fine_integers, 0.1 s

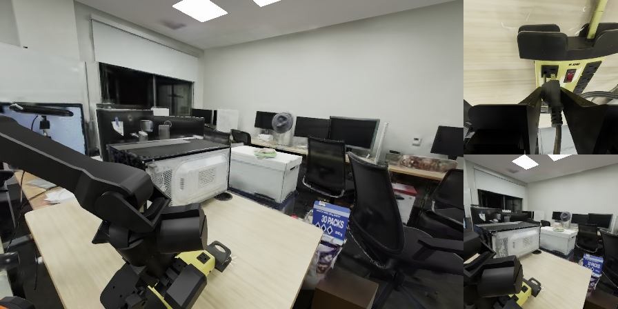R 332 -317 85, 43 14 -89, -6 99 12, 18. Camera 138 -584 431, 80 55 -24, 58 -81 7
33160,-31694,8451,-397,26904,1831,1846

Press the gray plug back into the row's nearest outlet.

32987,-31741,8455,-430,26935,1825,0
